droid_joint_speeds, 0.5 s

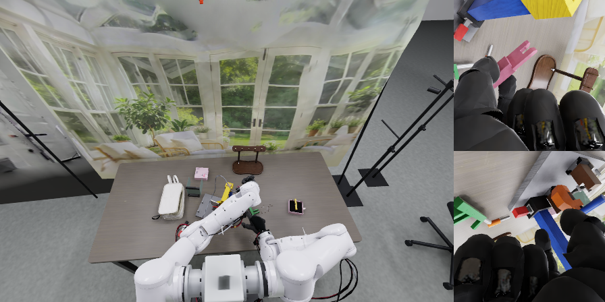R joints -35 -32 -36 -115 18 18 -70, 346 -118 112, 31 83 -47, -94 35 -1, 28, tips -19 -132 206, -7 -162 199, -10 -118 108, 4 -116 106, 15 -113 97. L joints -134 106 144 -74 99 -18 -74, 479 -132 215, 0 39 -92, 90 -40 -17, 10, tips -7 147 194, 0 152 179, -8 128 111, 4 125 96, 20 119 86. Camera -103 -8 1268, 65 -3 -76, -5 -100 -1

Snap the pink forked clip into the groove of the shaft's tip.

[0.00, 0.00, 0.00, 0.00, 0.00, 0.00, 0.00, 0.70, 0.000, 0.000, 0.000, 0.000, 0.000, 0.000, 0.000, 0.000, 0.000, 0.000, 0.000, 0.000, 0.000, 0.000, 0.000, 0.27, -0.16, 0.31, -0.36, 0.24, 0.18, -0.13, 1.00, 0.000, 0.000, 0.000, 0.000, 0.000, 0.000, 0.000, 0.000, 0.000, 0.000, 0.000, 0.000, 0.000, 0.000, 0.000]
